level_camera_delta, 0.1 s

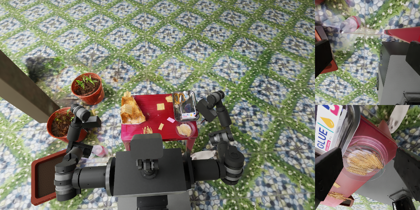R 324 1146 552, -22 97 -8, 59 7 -81, 59. L -466 1132 457, 2 100 -2, 100 -2 9, 86. Camera 1266, 0 86 51, 100 0 0

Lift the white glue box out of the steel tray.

R491505534494533505499
